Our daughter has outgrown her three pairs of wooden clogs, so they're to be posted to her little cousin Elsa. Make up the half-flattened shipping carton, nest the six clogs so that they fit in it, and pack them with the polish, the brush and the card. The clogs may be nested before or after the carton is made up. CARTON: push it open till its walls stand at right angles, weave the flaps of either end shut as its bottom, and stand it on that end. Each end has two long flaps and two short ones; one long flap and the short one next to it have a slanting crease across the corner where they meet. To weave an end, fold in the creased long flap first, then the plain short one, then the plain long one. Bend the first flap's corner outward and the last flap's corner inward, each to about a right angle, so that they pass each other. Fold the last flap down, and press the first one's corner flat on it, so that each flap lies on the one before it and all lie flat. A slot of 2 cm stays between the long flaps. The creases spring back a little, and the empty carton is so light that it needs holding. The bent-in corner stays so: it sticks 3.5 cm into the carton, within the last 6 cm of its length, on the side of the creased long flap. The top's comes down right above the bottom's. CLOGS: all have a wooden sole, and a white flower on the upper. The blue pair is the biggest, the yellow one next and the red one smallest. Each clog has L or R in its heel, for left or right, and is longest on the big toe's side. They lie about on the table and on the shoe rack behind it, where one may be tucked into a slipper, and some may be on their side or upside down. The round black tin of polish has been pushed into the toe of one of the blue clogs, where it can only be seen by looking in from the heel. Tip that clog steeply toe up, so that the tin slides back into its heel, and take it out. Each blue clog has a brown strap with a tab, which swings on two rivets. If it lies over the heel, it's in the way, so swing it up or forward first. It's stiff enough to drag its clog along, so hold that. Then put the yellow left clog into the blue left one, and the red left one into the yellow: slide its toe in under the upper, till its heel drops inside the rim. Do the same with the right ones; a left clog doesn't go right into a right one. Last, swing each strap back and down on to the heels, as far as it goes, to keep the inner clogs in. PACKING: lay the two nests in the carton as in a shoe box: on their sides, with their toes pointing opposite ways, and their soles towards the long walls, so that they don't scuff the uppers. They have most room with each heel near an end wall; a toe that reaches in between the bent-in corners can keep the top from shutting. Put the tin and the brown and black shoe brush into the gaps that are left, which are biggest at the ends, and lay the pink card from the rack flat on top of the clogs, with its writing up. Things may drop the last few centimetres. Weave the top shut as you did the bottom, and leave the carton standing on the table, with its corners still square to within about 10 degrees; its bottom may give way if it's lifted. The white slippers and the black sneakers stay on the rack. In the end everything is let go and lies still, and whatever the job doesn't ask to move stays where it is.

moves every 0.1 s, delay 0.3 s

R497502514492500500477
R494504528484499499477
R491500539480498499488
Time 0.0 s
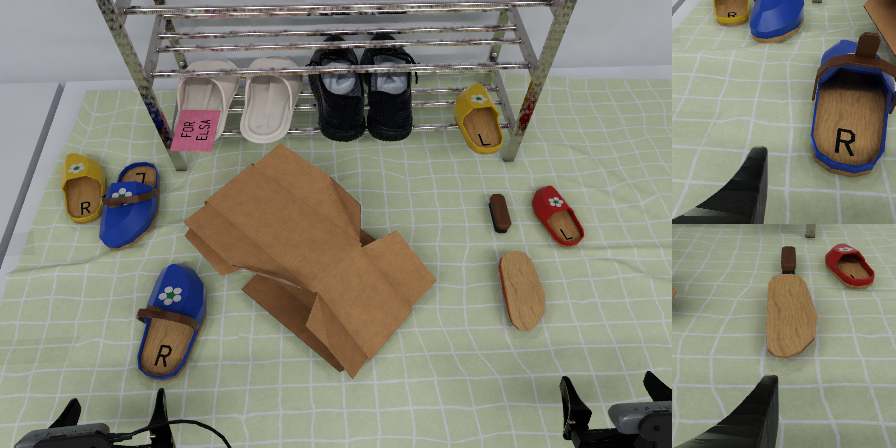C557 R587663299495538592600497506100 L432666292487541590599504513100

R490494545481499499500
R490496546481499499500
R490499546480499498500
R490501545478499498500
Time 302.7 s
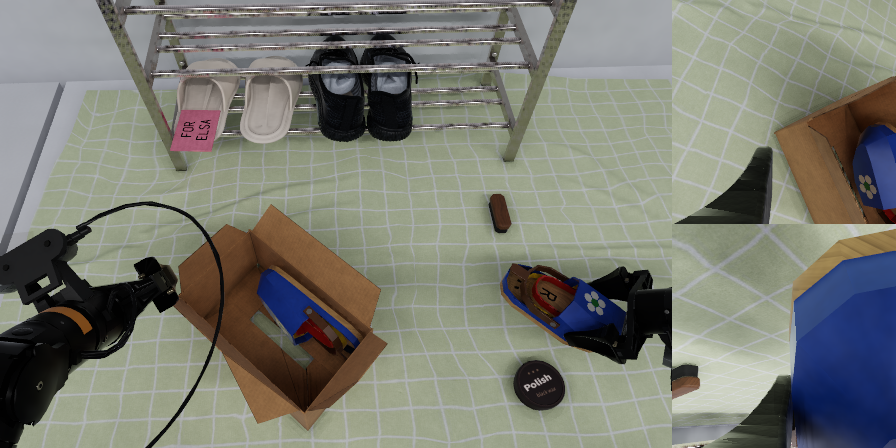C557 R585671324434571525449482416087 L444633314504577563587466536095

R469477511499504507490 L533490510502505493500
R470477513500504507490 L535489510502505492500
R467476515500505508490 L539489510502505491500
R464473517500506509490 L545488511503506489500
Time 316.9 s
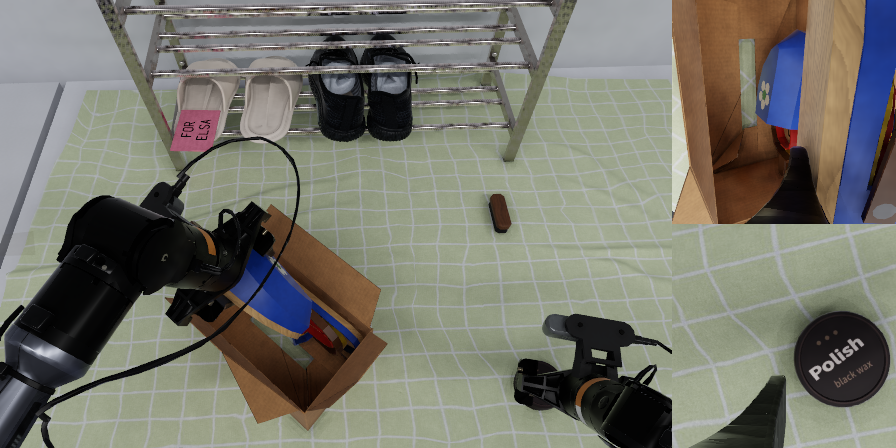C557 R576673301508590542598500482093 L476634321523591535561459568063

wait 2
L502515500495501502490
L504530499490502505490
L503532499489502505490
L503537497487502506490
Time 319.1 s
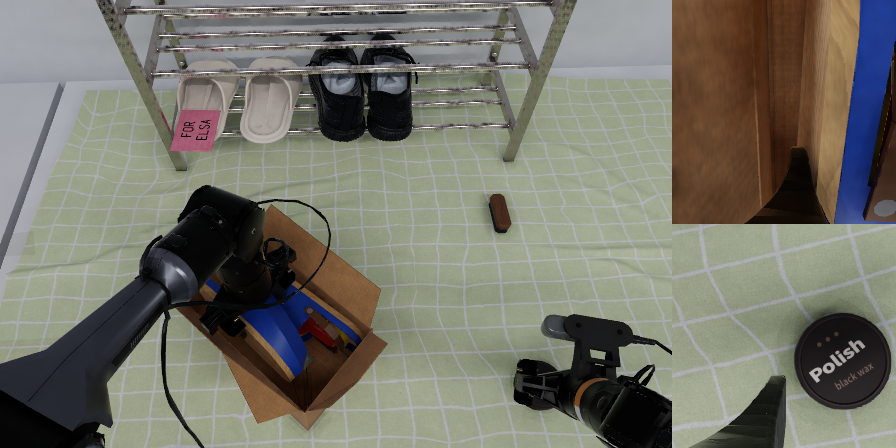C557 R576673301508590542598499482093 L474665320503600496567502574063

L497524506497499502490
L497524507497498501490
L498517503
L499505500
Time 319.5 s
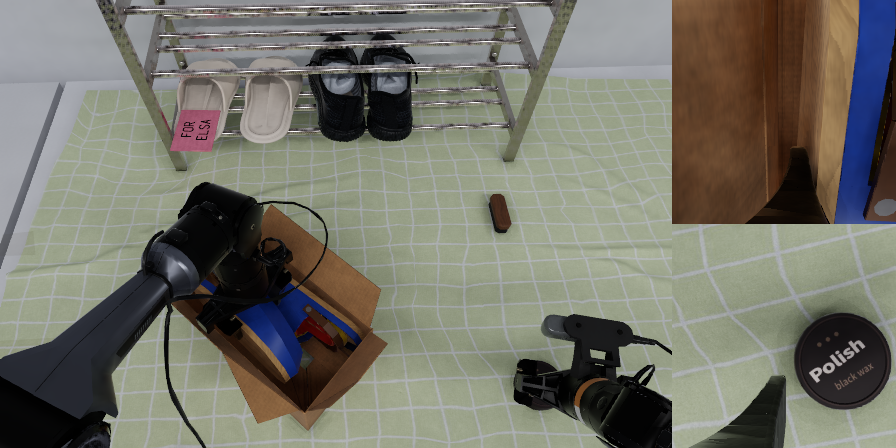C557 R576673301508590542598499482093 L472668321501600492567505574063

L498504499
L498504499
L499504499
L498504499
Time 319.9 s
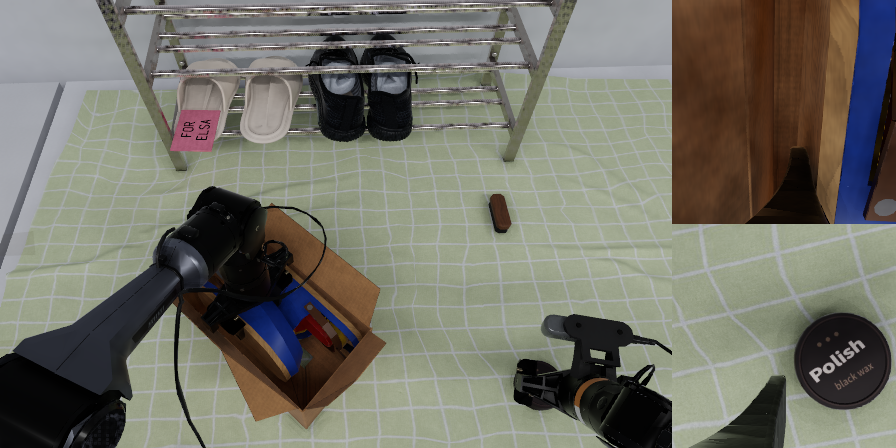C557 R576673301508590542598499482093 L472672322500600491566507575063

L498503499
L499503499
L499503499
L499503499
L499503499
L499503499
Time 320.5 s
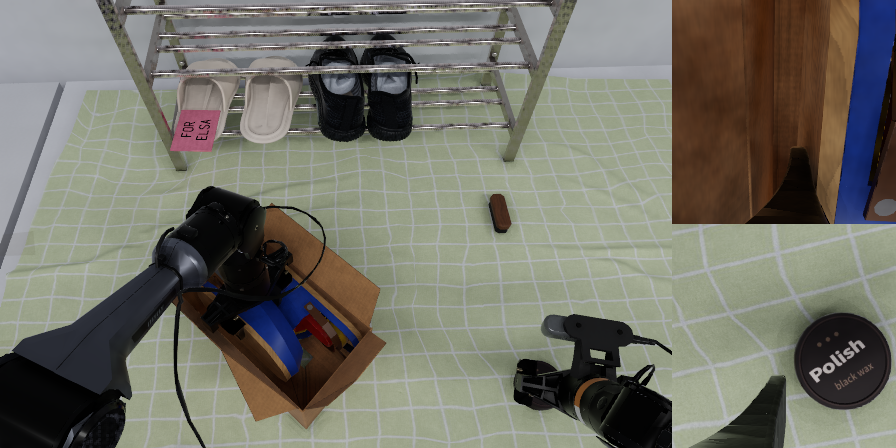C557 R576673301508590542598499482093 L472672322501600491566506575063

L499502499
R499514503 L499502499499500501514
R498528506 L499502499499500501512
R497536509 L499502499499500501510
R497536511 L502501499
R499530512 L506489498504501498500
R501525511 L508478499507501496500
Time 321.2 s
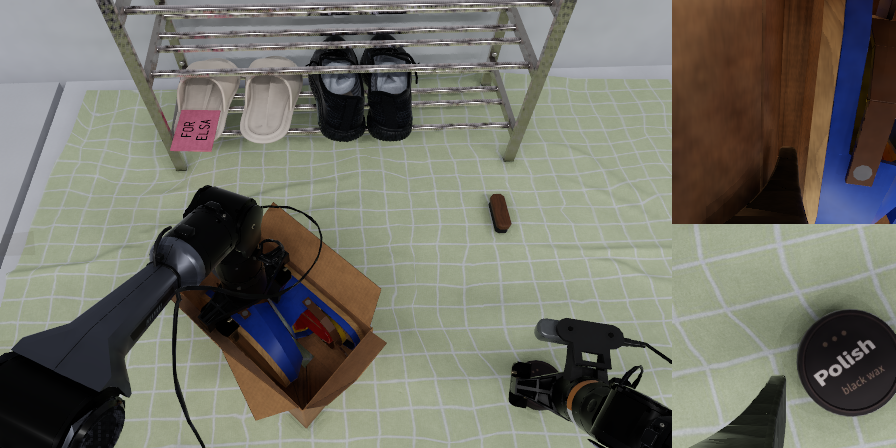C557 R576679301509591541599498483093 L471673323500600490565507576073

R501514508 L510465499511501493500
R501506505 L511453499515501492500
R502502502 L510446497516501491500
R502501501 L511445495516501490500
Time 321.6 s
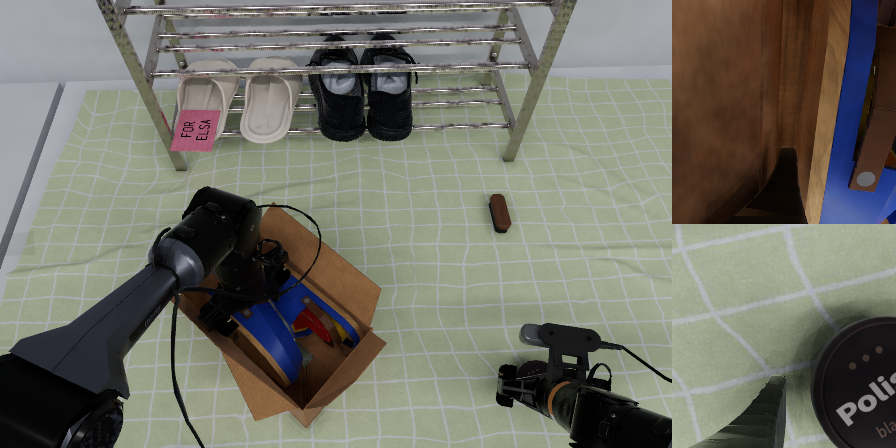C557 R575689304509591541599498483093 L471672323501600493565505576073

R503501500 L509455495513501492500
R503500500500501500460 L508455494513501492500
R502500500500501500460 L507456494513501492500
R501500500500500500460 L506456494513502491500
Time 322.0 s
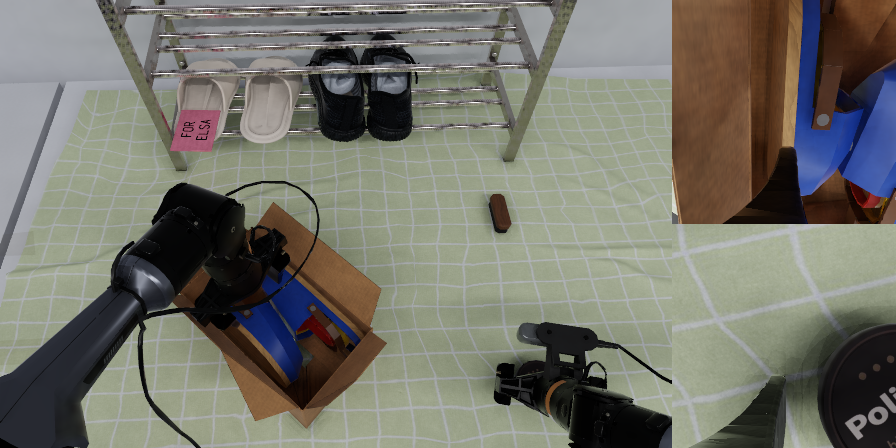C557 R575690305508591542599499484093 L473658324509599509565488575073

R501500500500500500460 L505466495510502493500
R501500500500500500460 L505470495508502494500
R500500500500500500460 L504472495508502495500
L504471495508502495500
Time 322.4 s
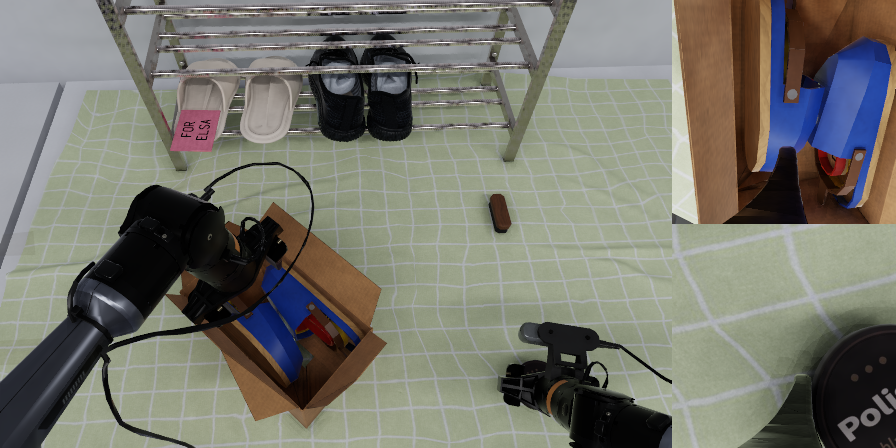C557 R576690305508591542598499483070 L475648323515597521564474573073

L504471495508502495500
L504473495507502495500
L504474496507502495500
L504475496507502496500
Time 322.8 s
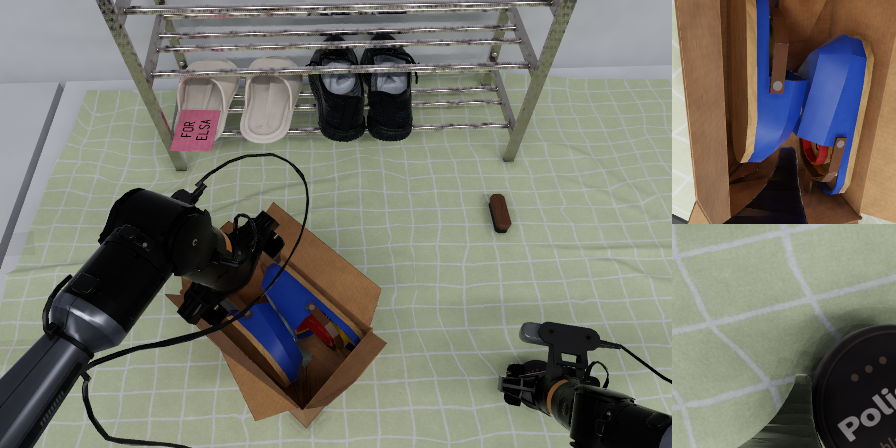C557 R576690305509591542598499483070 L475644323518595526563469571073

L504475496507503496500
L504476496507503496500
L504479496506503497500
L503481497505502497500
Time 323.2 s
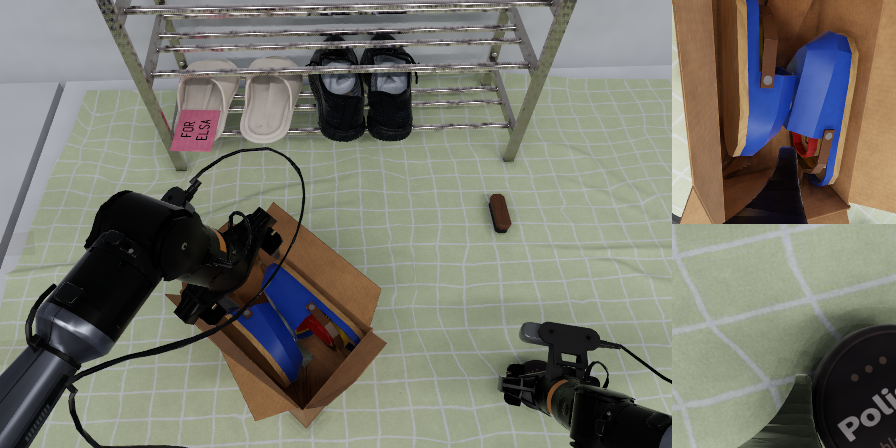C557 R576690305509591542598499483070 L476640322521593529562465570073

L503483497504502498500
L503484497504502498500
L503484496504502498500
L503485496504502498500
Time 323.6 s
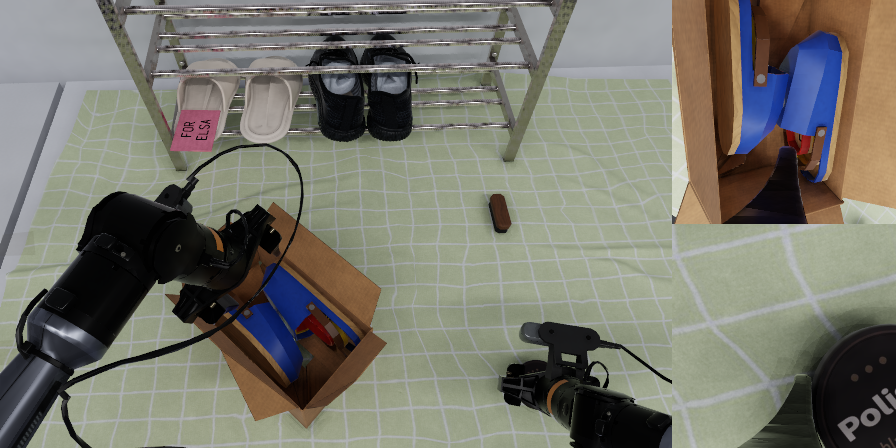C557 R576690305509591542598499483070 L476639322522593531562462569073

L502488496503502498500
L501493497
L500497498
hold
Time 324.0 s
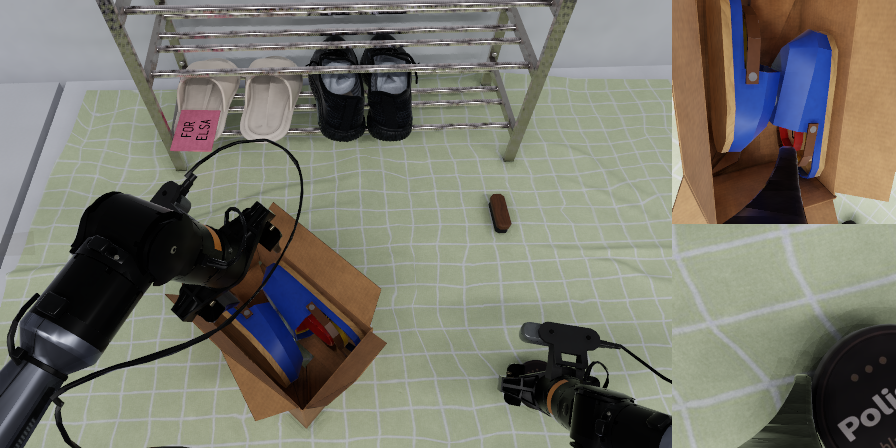C557 R576690305509591542598499483070 L476636322523591533562459567073

hold
hold
hold
hold
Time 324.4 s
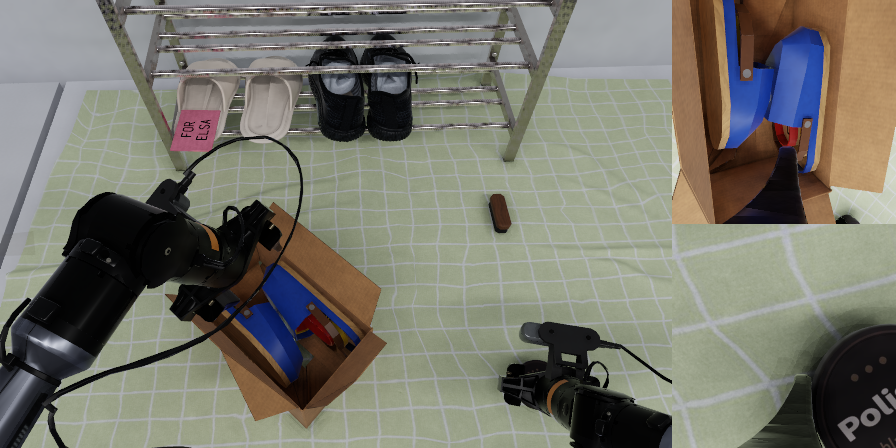C557 R576690305509591542598499483070 L477634322525591534562458566073

hold
R498485500501499501490 L508499495501505498480
R496470499501497502490 L516497490501511495480
R495468500501497502490 L517498490501512495489
R486466500504492505490 L522499487501515494500
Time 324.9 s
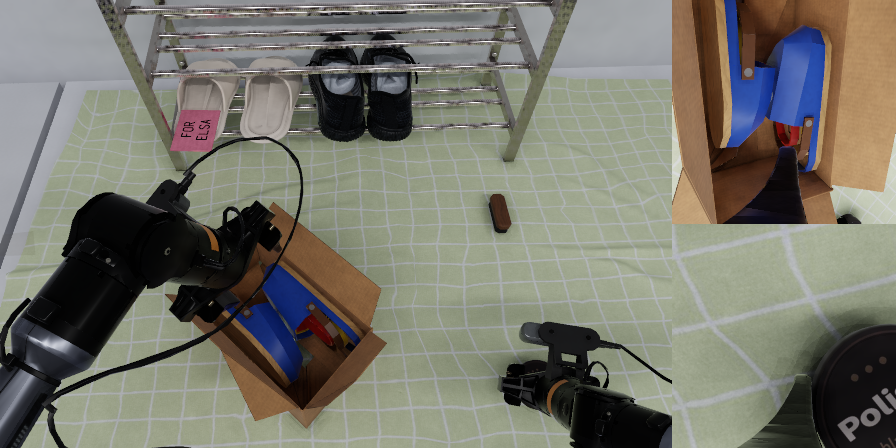C557 R576690305508591542599499483070 L477634322525591534563458566069

R477465499507486508490 L525499486502518493500
R470464499509482511490 L529498484502521492500
R466465499510480512490 L531497483502521491500
R465465500511480513490 L531497482502521490500
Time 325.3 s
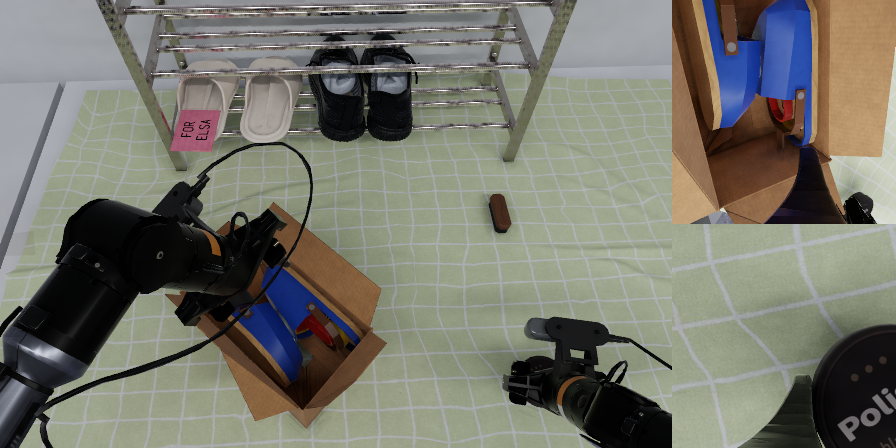C557 R574682304503590543599502489070 L482633318535589530569454556054

R462464501512479513490 L531497482502521490500
R461462501512479514490 L531497482503521491500
R461461501512479514490 L531497482503521491500
R461460501513479515490 L531498482502521491500
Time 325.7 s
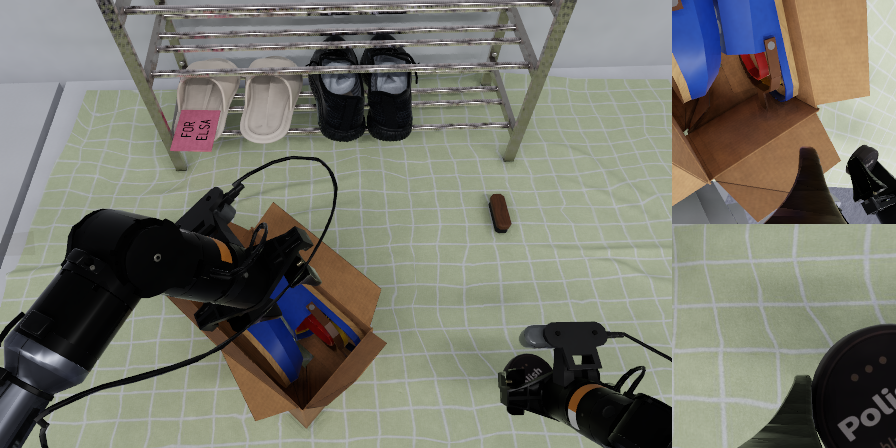C557 R565673302484586549599513510070 L491631313550584522575446539054

R462459502513479515490 L531499483501521491500
R463458503514480516490 L531501483500522491500
R463457503514480516490 L531502482500522492500
R464456503514481516490 L531501481500522492500
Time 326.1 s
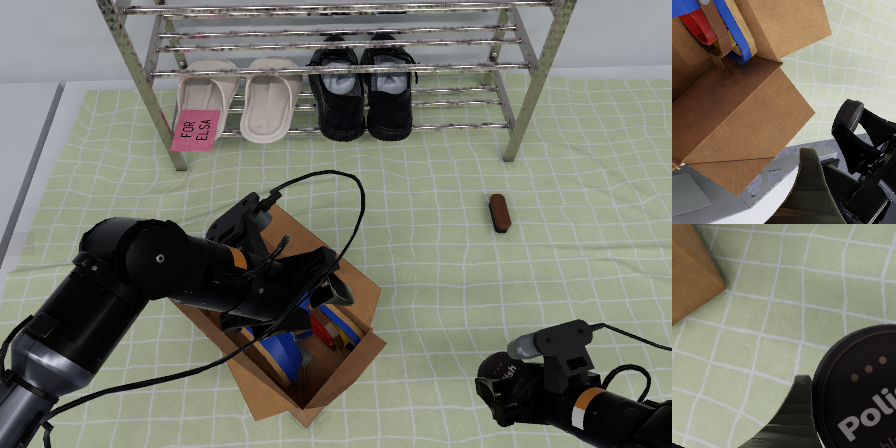C557 R554665300461578548591523535070 L501628307563577513575436518054

R465456502514481515490 L531500481500522492500
R468459501513482513490 L522501487500515494500
R472464500511484512490 L512502493499508497500
R476469500509486510490 L506503497499503499500
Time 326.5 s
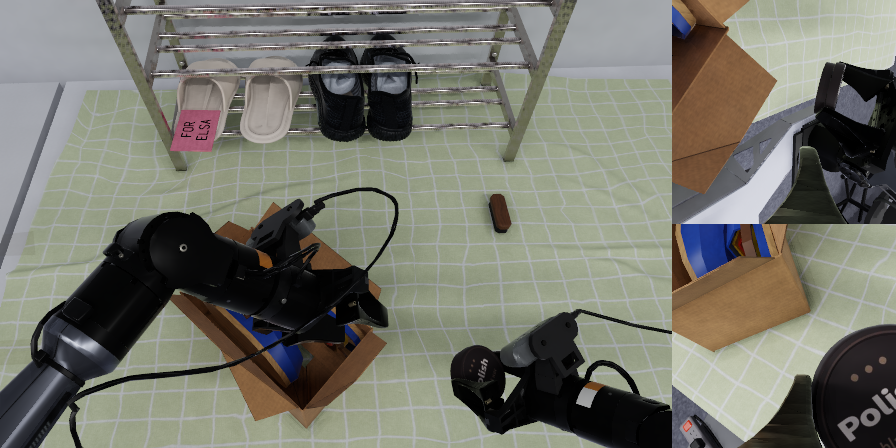C557 R542655299439565545576532557070 L510627302571570498570429499054

R484478501506491507490 L504504499
R486480501505493506490 L503505499
R488481502505494506490 L503505499
R488481502505494506490 L502504500
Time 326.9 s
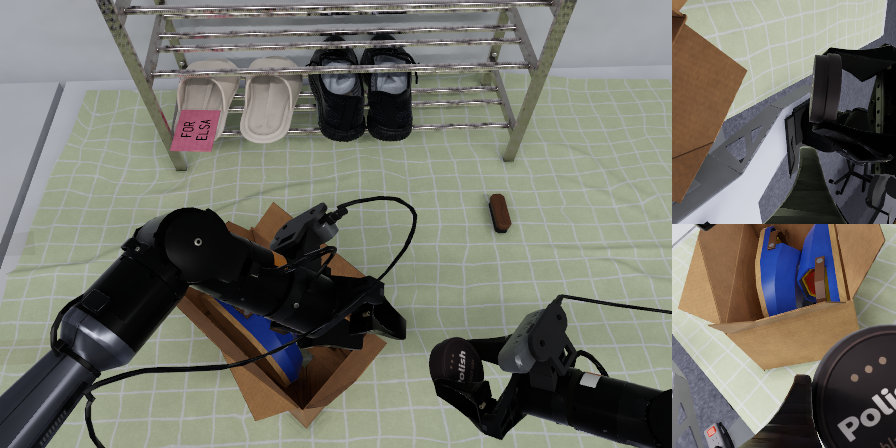C557 R534647297425553539561533572070 L514627299574567492567426492054

R489481501504494506490 L502503500
R489482501504494506490 L501502500
R490482502504495506490
R490482502504495505490
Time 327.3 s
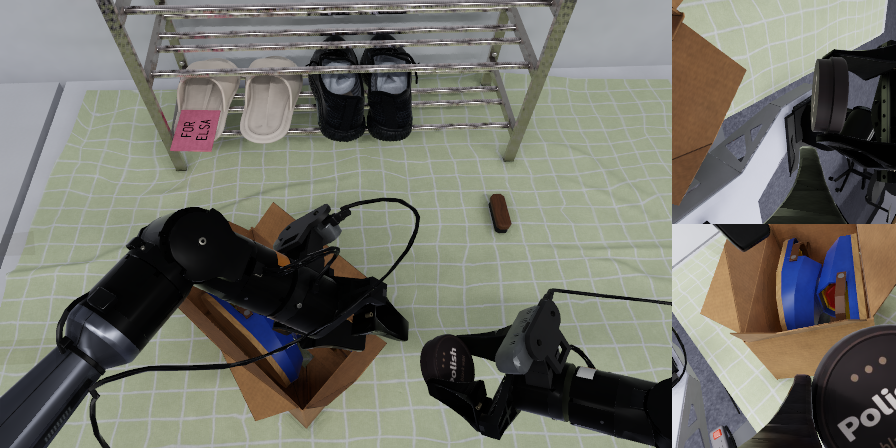C557 R531644297421549536555532577070 L514627299573567491567426492054

R491482502504496505490
R494485502503497504490
R495487502502498504490
R496488502501499503490
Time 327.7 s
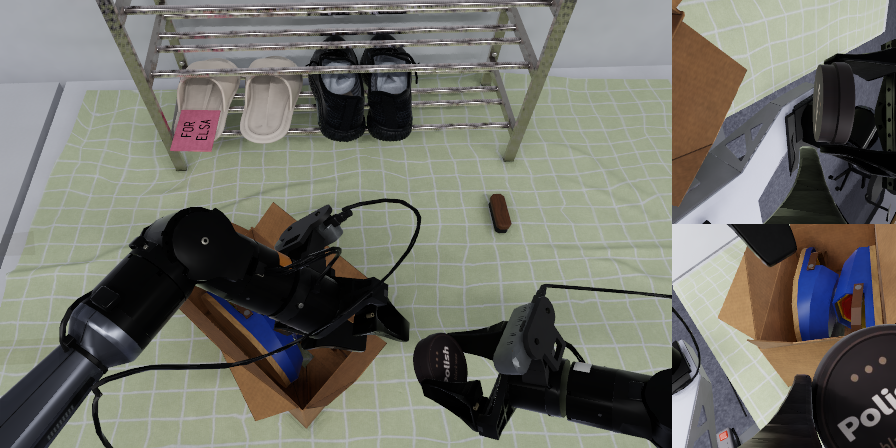C557 R529642297417546532549532581070 L514628299573567491567426492054

R497488503501500503490
R497488503501500503490
R497489502501500503490
R498492501
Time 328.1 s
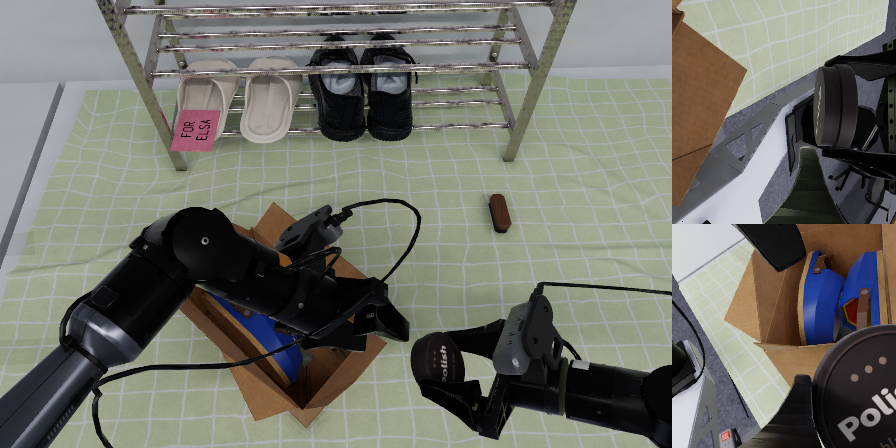C557 R528641297416545531548532582070 L514628299573567491567426492054

R499495501
R499497501
hold
hold
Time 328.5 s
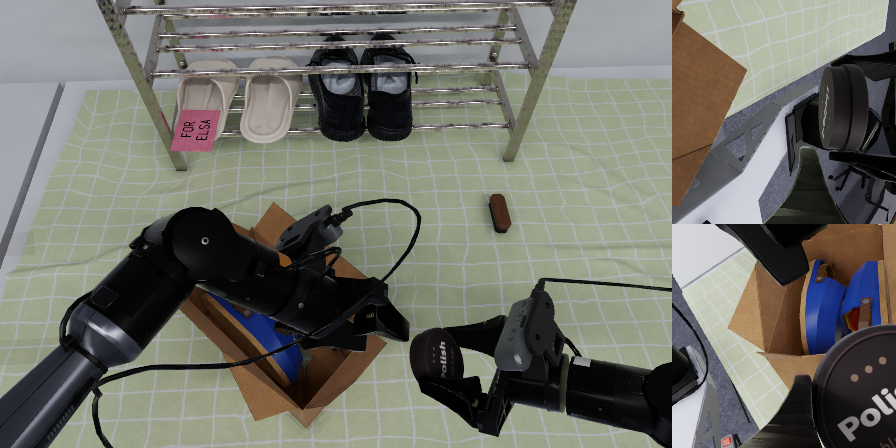C557 R528639297416543532547532582070 L514628299573567491567426492054

hold
hold
L510507498
L518512497500500501500
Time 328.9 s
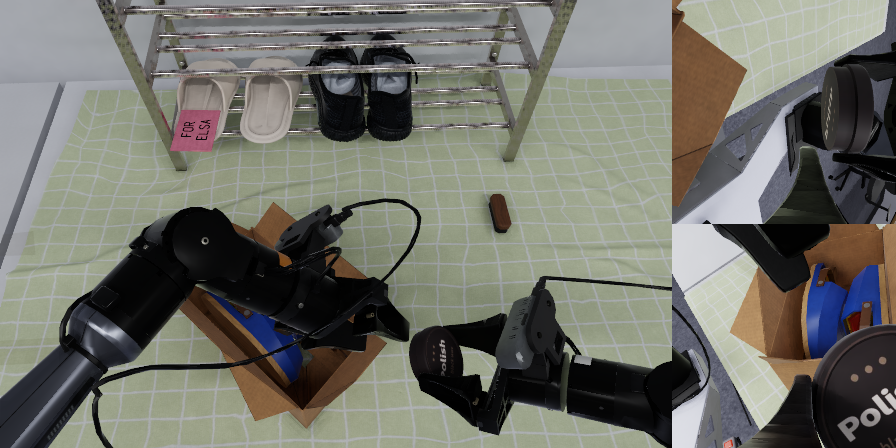C557 R528638297415543532547532582070 L514628299573567491567426492054

L519513498
L517513499
L514512500
L513512501
L511510501
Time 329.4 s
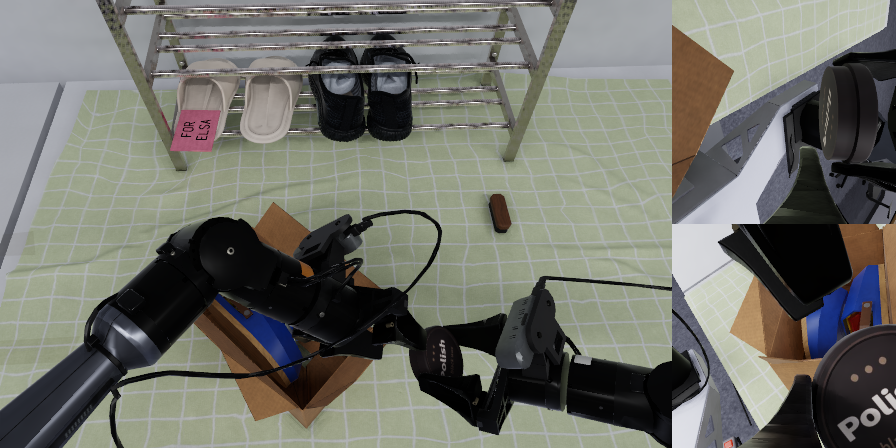C557 R528638297415543532547532582070 L520631298573567489567426492054

L507507502
L505506502
L504507502
L505508501
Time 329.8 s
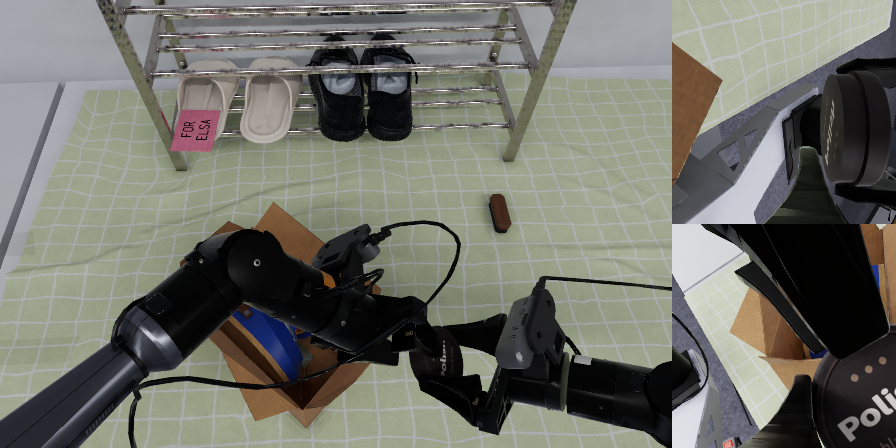C557 R528638297415543532547532582070 L524634297573567489567426492054

L506508501
L506507501
L503504502
L501503502
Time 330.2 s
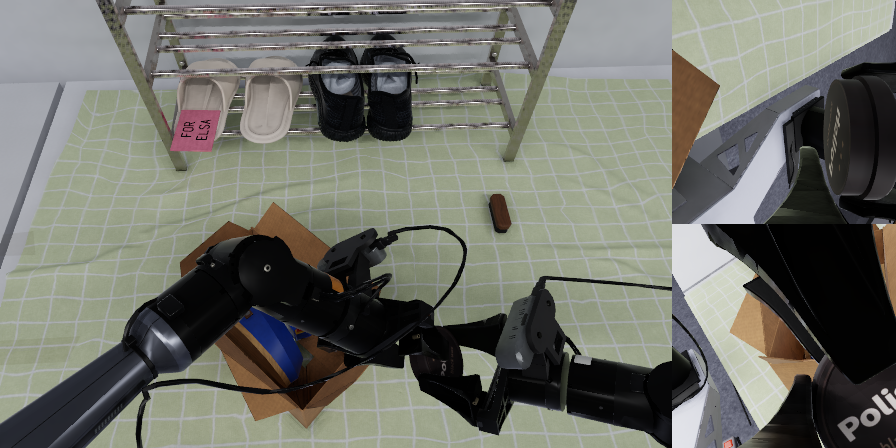C557 R528638297415543532547532582070 L526636297573568490567426492054

L500501502
L500501502
L500501502500499501460
L500501502500499501460
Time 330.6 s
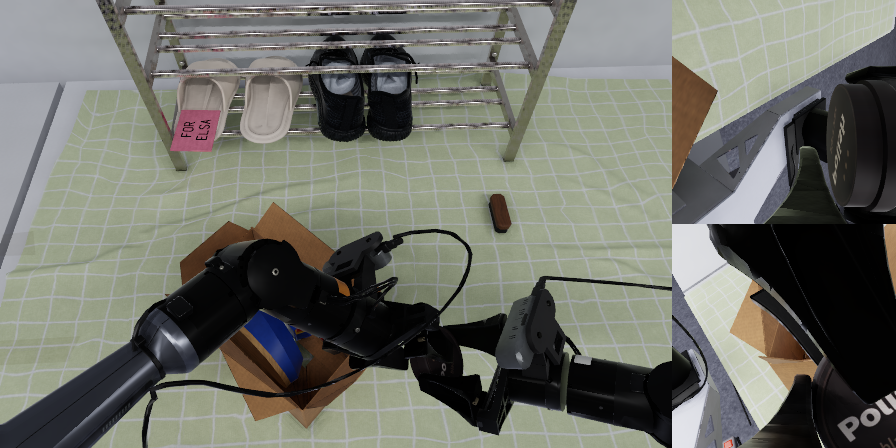C557 R527638297415543532547532582070 L527637297573568490567427492054

L500501502500499501460
L499500502500500501477
L499500502500500500477
L500500501501500500477
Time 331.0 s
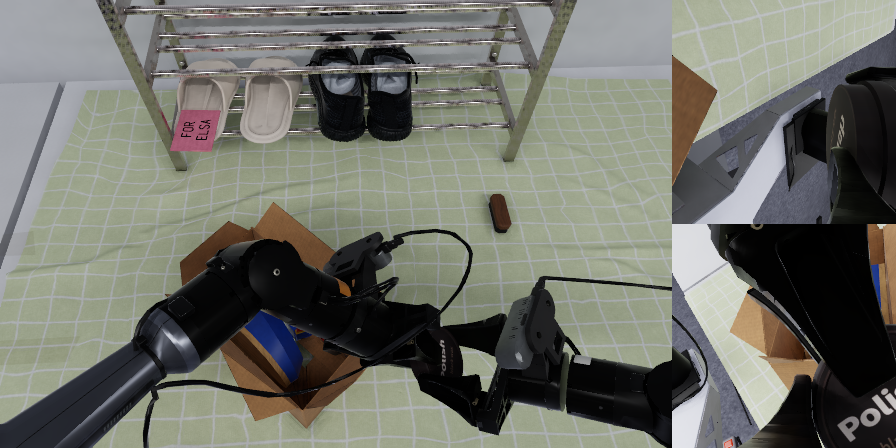C557 R527638297415543531547532582070 L527637297573568490568427493023

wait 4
R500500500500500500518 L488495510503496504490
R500501500500500500518 L477491519506493508490
R501501500500500500515 L472489522508492510490
R511495495 L468483523508491510490
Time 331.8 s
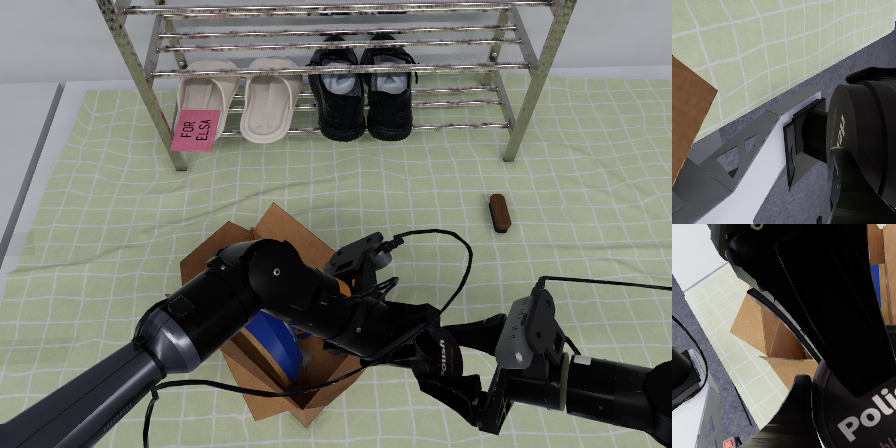C557 R527638297415543532547532582071 L527637297572568490568427492023

R521490491 L466478521509491510490
R524490488 L468478519508492508490
R527489488499501497500 L467479520509491509490
R531489491499504494500 L465480521509491510490
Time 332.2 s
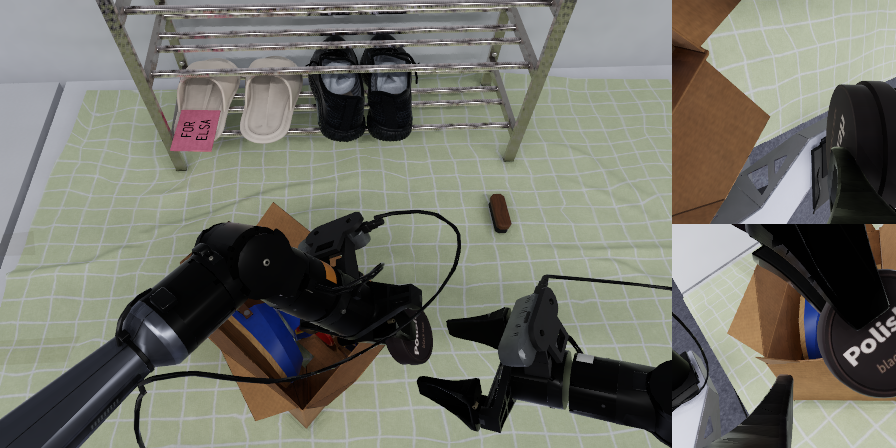C557 R529638298415542532548533582086 L519636305563577501577437493023

R529491493499505494500 L468482519508491509490
R527495498498508491467 L466484520508490510490
R525499502497511489467 L464486521508489511490
R520500504497511490481 L469488517507491509490
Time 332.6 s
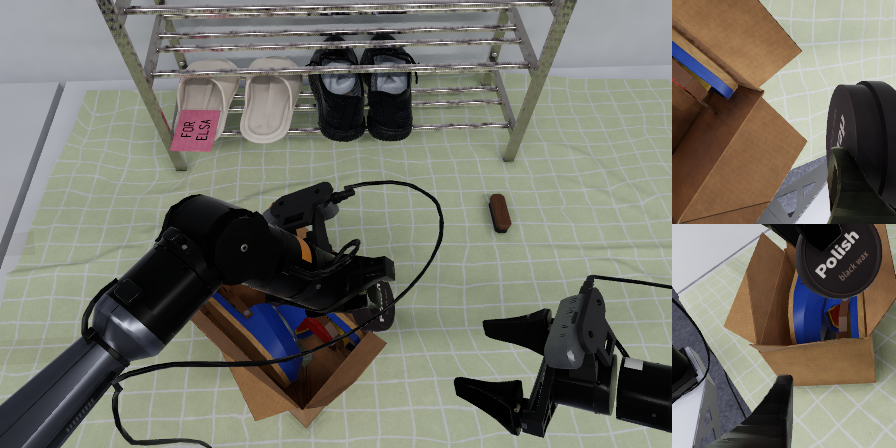C557 R539634296418545535551532579086 L509632312552584514585448496023

R522501507497513489500 L467491519507490510490
R524500510498515488500 L465494521508489511490
R521500510499513490500 L470495517506490509490
R523500511499514490500 L468498519506489510490
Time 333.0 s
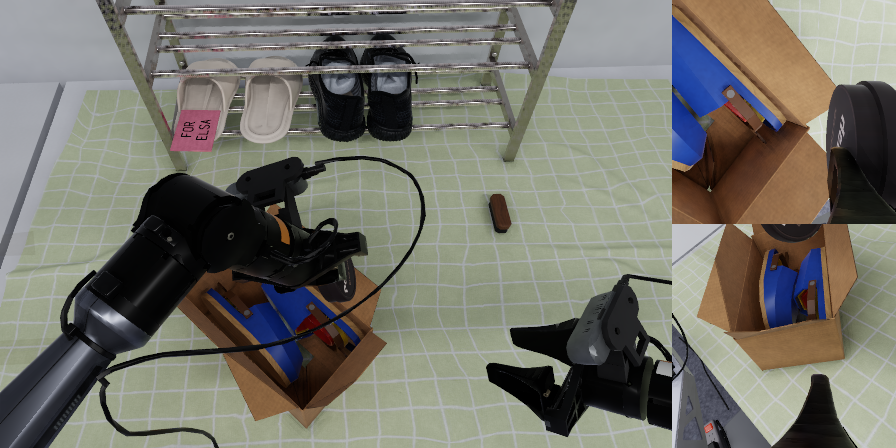C557 R546632297426553541562529573054 L499630320539588526591459501023

R525499512499515488500 L466501520507488511490
R521497510500513490500 L472501517505490509490
R523497513500515490500 L470504519506489511490
R525498515500516489500 L468507522506488512490
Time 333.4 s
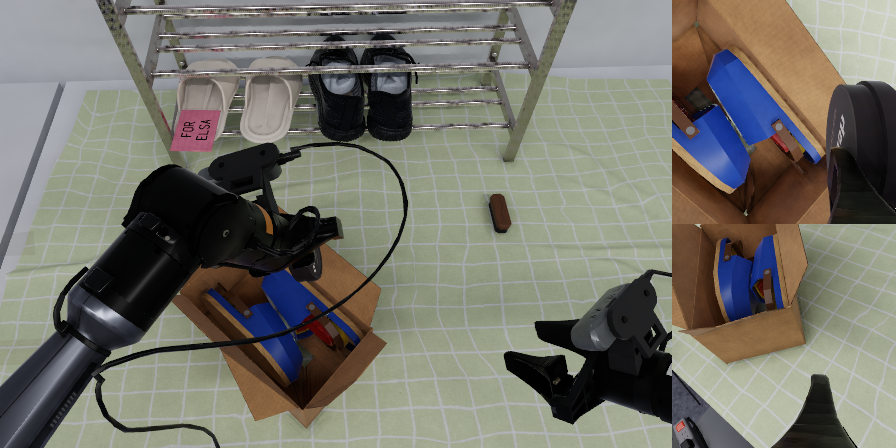C557 R552633300439562549574523563054 L489630326525590536595470508023

R521497514500514491500 L472507518505490510490
R521499521501515490500 L470507520505489511490
R521501527501516490500 L468508523506488512490
R517500525502514492500 L473506519505490510490
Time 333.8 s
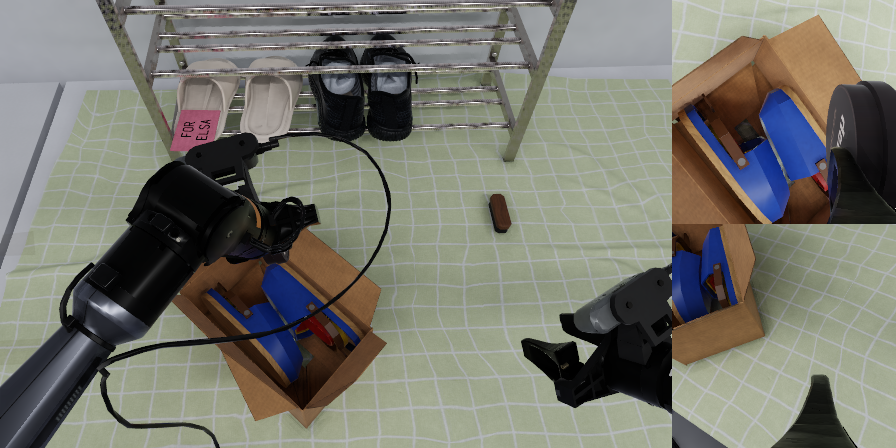C557 R559633303454570555584515551054 L480631332509590544597482518023

R510501532504511495500 L482504511503494506490
R500503538506507499500 L492501504502497502490
R495504546508506501500 L496500501
R495502534507504501500 L497500500
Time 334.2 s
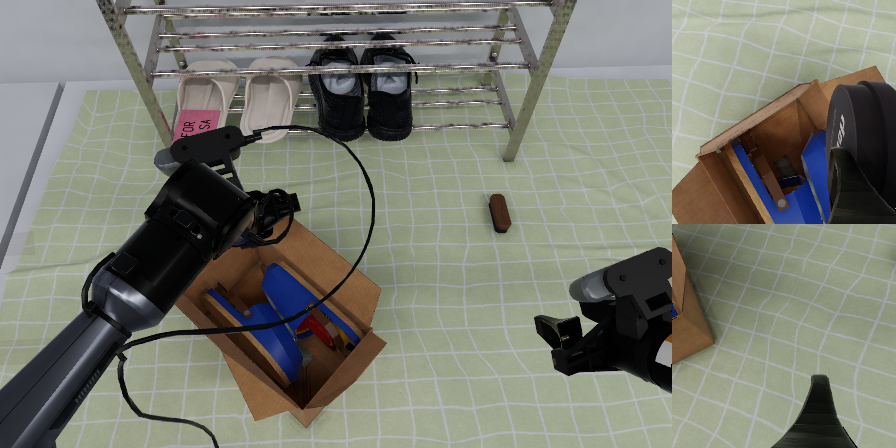C557 R564634309470574560592506538054 L472633338493587548596492527023

R496505533507504501500 L497499499
R495511536506503502500 L498499499
R493512542508503502500 L498499499
R495510531506502502500 L498498500
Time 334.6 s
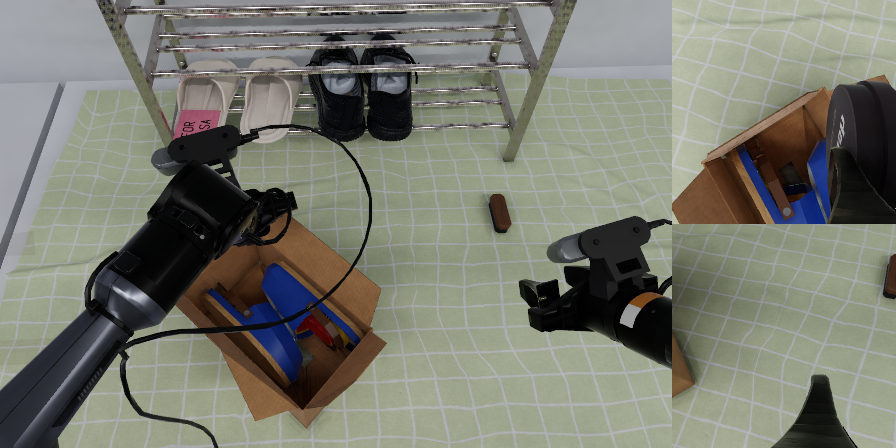C557 R563636321474572564594506533054 L471634339491587549596493529023

R497512530506503502500 L498498500
R498514533507503503500 L499497500
R498518539508504503500 L499497500
R499513529506503503500 L500498499
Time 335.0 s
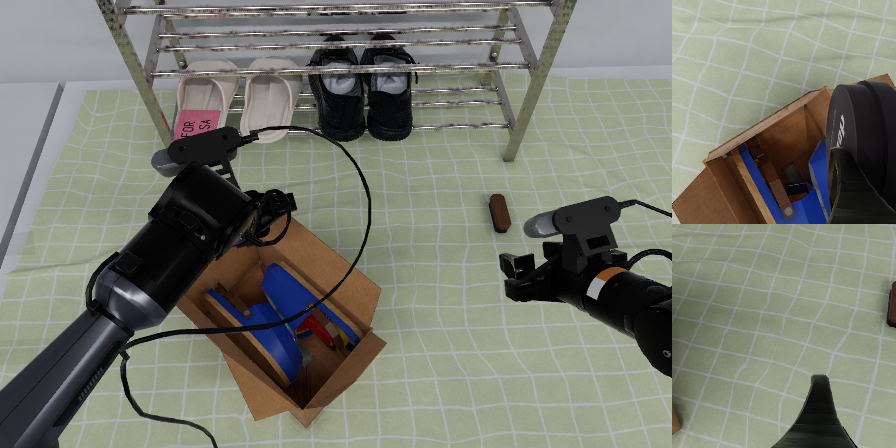C557 R560640332474568569595506531054 L470634339491587549595494529023

R500515528507503503500 L500498499
R501518531508504503500
R502523536509505503500
R503516526507503502500
